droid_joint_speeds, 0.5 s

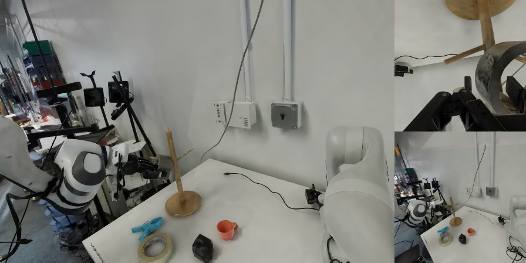R joints -72 -49 108 -146 0 202 67, 545 280 210, 82 -1 -57, 8 99 9, 48. Camera 303 -414 600, 50 80 -33, 81 -57 -15

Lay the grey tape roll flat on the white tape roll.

[0.01, -0.02, 0.00, 0.00, 0.02, 0.00, 0.01, 0.94]
